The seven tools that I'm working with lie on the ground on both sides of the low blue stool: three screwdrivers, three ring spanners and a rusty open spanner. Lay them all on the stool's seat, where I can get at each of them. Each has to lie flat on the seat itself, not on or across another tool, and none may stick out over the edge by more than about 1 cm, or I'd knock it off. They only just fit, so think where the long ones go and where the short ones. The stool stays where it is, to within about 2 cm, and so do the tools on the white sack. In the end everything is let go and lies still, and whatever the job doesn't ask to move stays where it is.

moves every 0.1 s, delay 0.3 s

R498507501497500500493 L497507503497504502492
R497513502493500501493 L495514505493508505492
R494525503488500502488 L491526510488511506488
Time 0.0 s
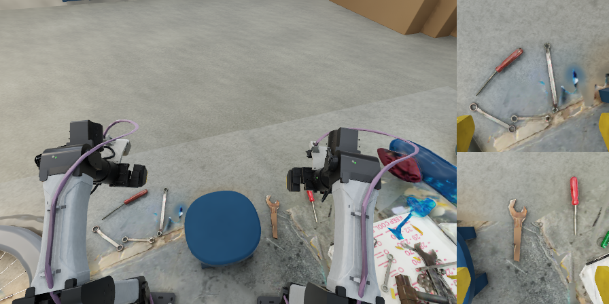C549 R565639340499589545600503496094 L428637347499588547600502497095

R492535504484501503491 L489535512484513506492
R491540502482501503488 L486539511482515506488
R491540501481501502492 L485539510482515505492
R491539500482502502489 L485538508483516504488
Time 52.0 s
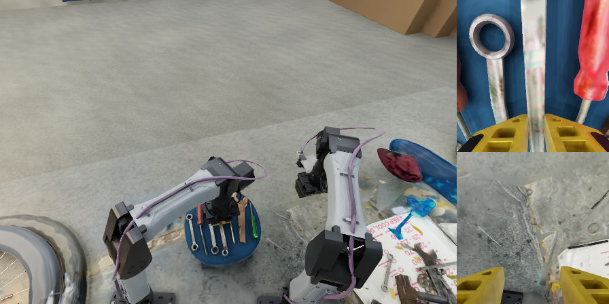C549 R571656342502600508598496520042 L499672325495600496598505521011

L503496501503499496490
L502496500503499496490
L502496500503499497490
L502496500502499497490
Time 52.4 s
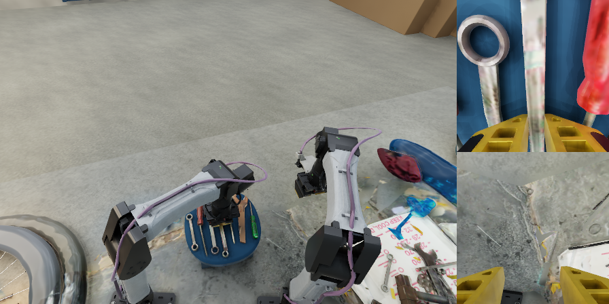C549 R571657342502600507598497520042 L499674325496600496598505522011

L502495500502499497490
L502495500502499497490
L502495500502500497490
L501495500
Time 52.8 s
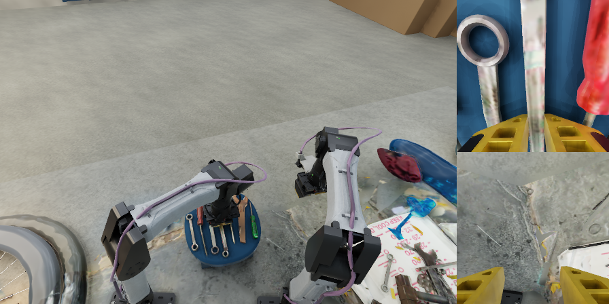C549 R571657342502600507598497520042 L499674325496600497597504522011

L501496499
L500497499
hold
hold
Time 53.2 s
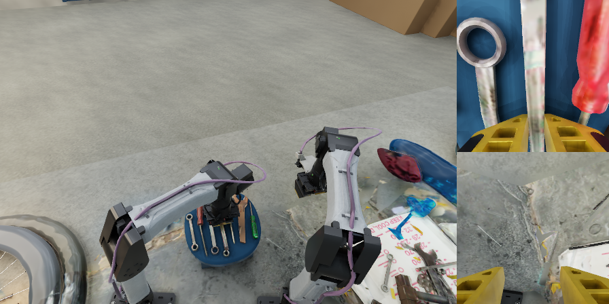C549 R571657342502600507598497520042 L499674326498600498597502522011

hold
L500500499499500500514
L500500499499500501507
L500500499500500501505
hold
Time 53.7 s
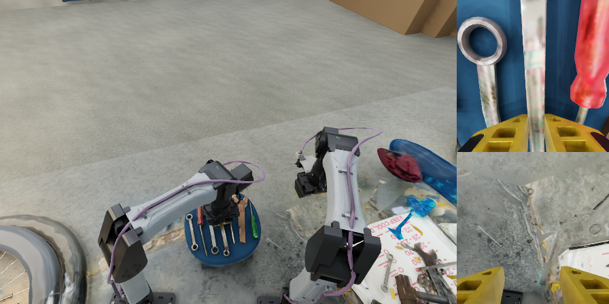C549 R571657342502600507598497520042 L499673326499600499597501522012

hold
hold
hold
L499492501
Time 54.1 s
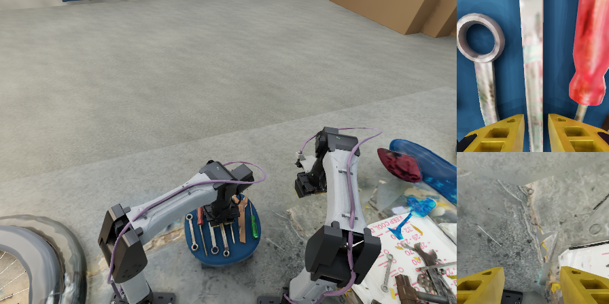C549 R571657342502600507598497520042 L500673325499600499598501522018

L500483502501500499500
L493469504502500497500
L485461506503500497500
L472464507504500497511
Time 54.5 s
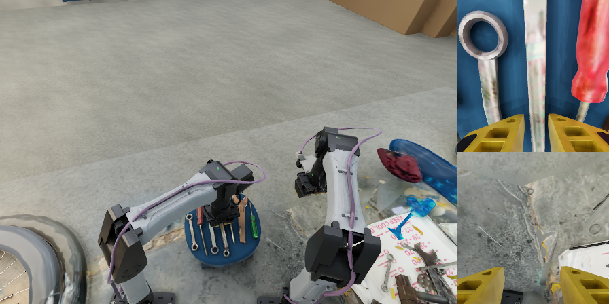C549 R571657342502600507598497520042 L499672325499600499598501522018

L463469510505501496511
L457475511506502496514
L458480511506503497508
L460484511506504498510
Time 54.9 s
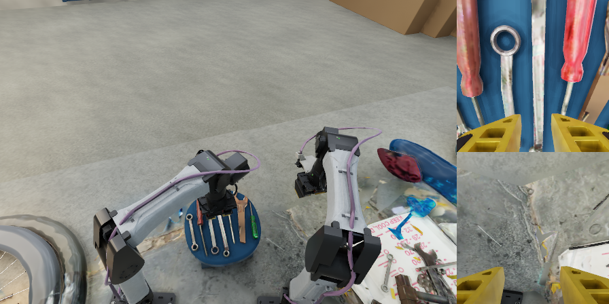C549 R571657342502600507598497520042 L496661328504600503597495524025

L462486512507504499506
L463486513508505499500
L464485513509505499500
L475491510506505500500
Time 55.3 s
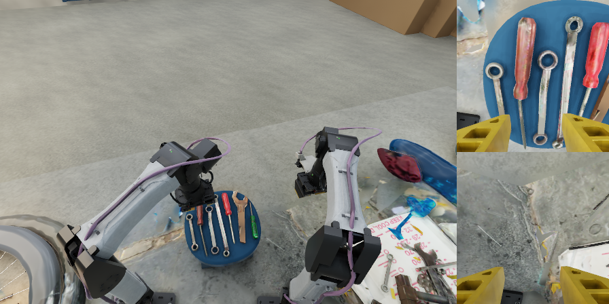C549 R571657342502600507598497520042 L481652332509599512596488526042

L479492509506505501500
L481493509505505501500
L480492511506504501500
L483491509506503500500
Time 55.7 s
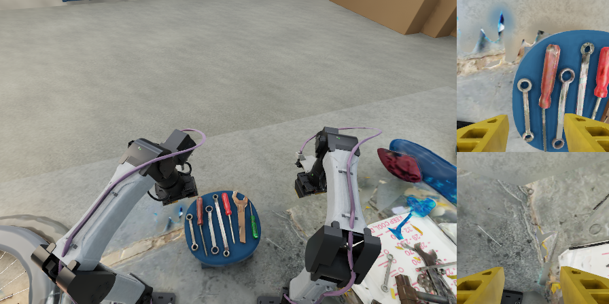C549 R571657342502600507598497520042 L471647335511598519596485524042

L488491508506503500500
L490491508506503500500
L491492509506503500500
L491492509506503500500
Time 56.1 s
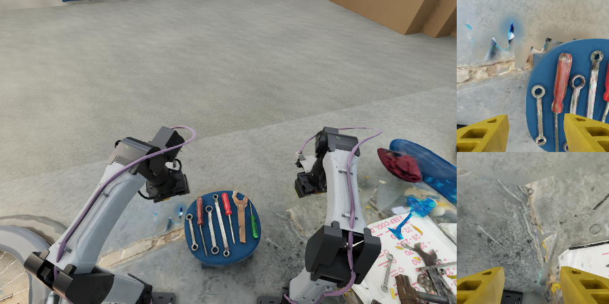C549 R571657342502600507598497520042 L465645336510597521596485523042

L492491508506502500500
L492491508506502500500
L492491509506502500500
L494493508505502500500
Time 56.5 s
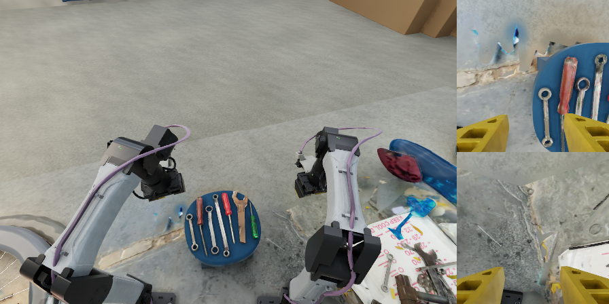C549 R571657342502600507598497520042 L462644337509597523596485522042

L497494507504502500500
L499495506504502500500
L499496506504502500500
L499496506504502500500
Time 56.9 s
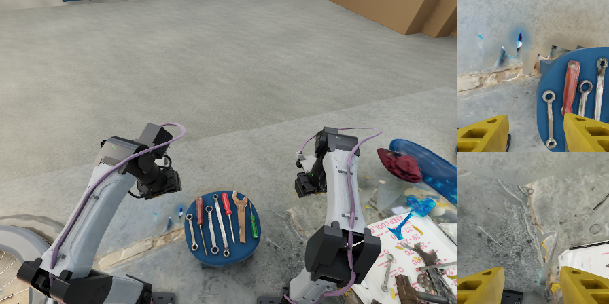C549 R571657342502600507598497520042 L460643337509596525596485522042

L499496506504501500500
L500496506503501500500
L500497506503500499500
L500498505
